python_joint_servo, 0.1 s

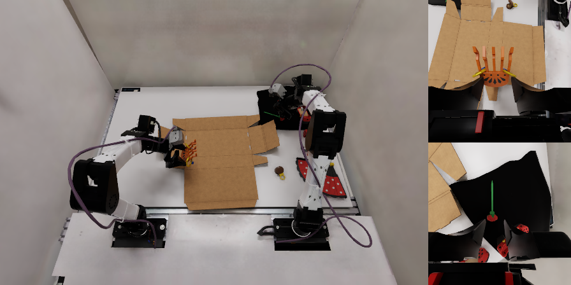R joints -5 129 106 -39 -25 -65, 536 -312 72, 45 37 -81, 85 -47 26, 43. L joints -7 83 49 -32 58 62, 267 140 124, 11 -87 -48, -99 -12 -1, 70. Camera -209 2 946, 54 2 -84, 1 -100 -2
right.servo_j([-0.092, 2.258, 1.847, -0.689, -0.432, -1.130])
right.gripper.move(0.043)
left.servo_j([-0.122, 1.444, 0.848, -0.550, 1.016, 1.078])
left.gripper.move(0.070)

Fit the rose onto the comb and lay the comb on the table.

right.servo_j([-0.103, 2.273, 1.857, -0.695, -0.461, -1.150])
left.gripper.move(0.028)
